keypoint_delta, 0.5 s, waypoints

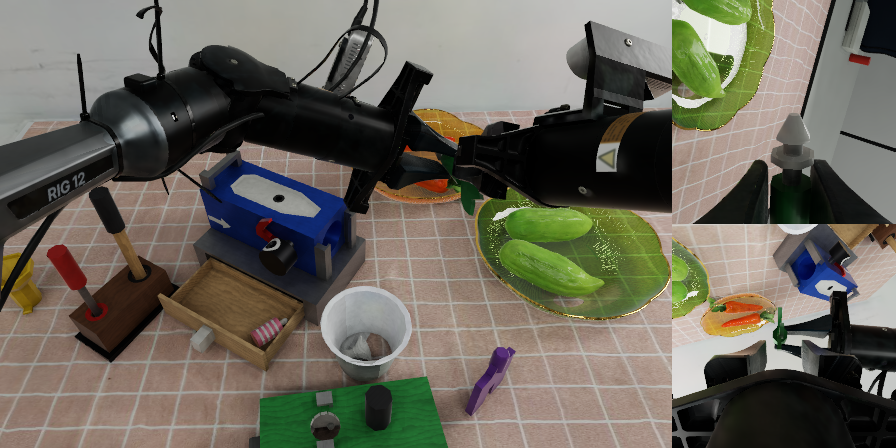R 121 265 327, -37 59 71, -92 -35 -19, 35. L 98 296 379, 87 44 21, 39 -89 25, 17. Camera 529, -2 71 70, 100 3 0

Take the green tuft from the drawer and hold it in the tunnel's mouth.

R499505502503500500502501500 L500498500493513496507483504
